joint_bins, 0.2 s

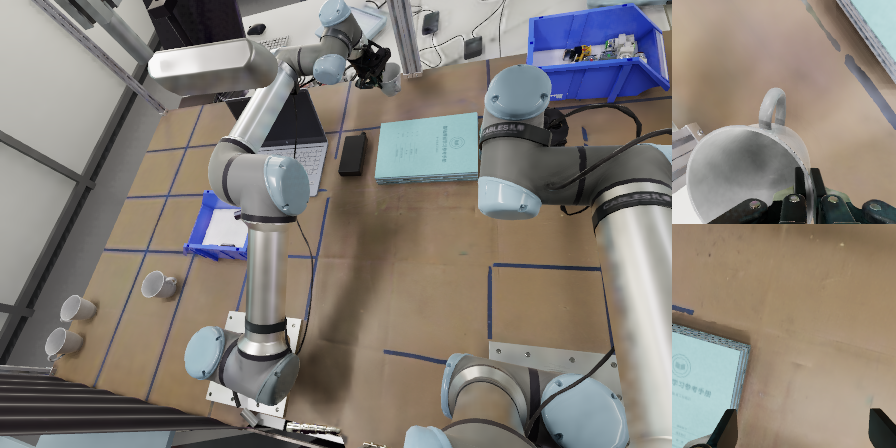R joints 86 -104 121 -120 -86 73, 438 -251 236, 21 5 -98, -95 -23 -22, 88. L joints -99 -149 -37 -73 84 117, 869 71 118, 18 -14 -97, -78 58 -22, 7. Camera 4 -215 927, 39 37 -84, 15 -93 -34

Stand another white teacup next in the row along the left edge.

128 128 128 128 128 128 255 128 130 126 128 128 128 0
